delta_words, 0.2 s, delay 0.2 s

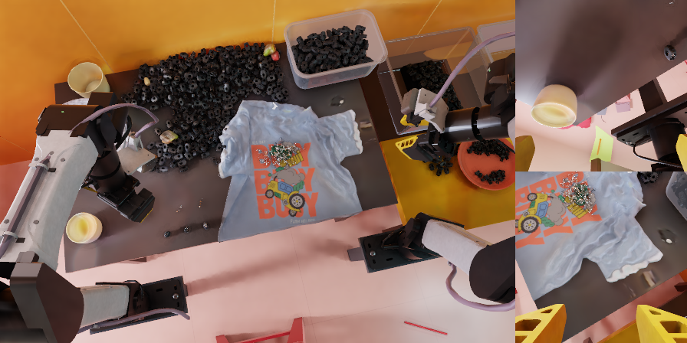R 292 649 260, -60 78 18, 30 1 95, 46. L -280 695 135, -14 95 -26, 85 -2 -52, 93. Camera 834, 0 96 27, 100 0 0

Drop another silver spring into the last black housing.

R open 1 L right 2 up 10 away 6 tipaway 3 tipright 1 open 1
